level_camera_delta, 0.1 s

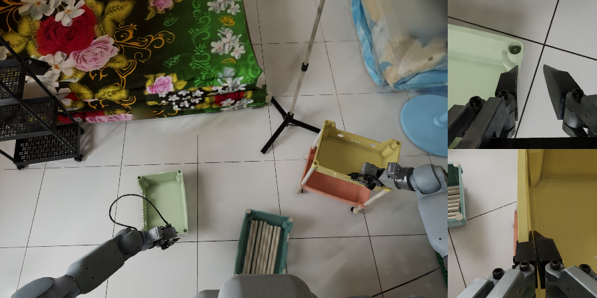R 462 1171 422, -56 76 31, 35 -12 93, 3. L -230 1391 231, 45 87 22, 35 6 -93, 24. Camera 1532, -2 91 42, 100 2 0

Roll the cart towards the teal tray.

R467500500500492501497 L537494490496492501499
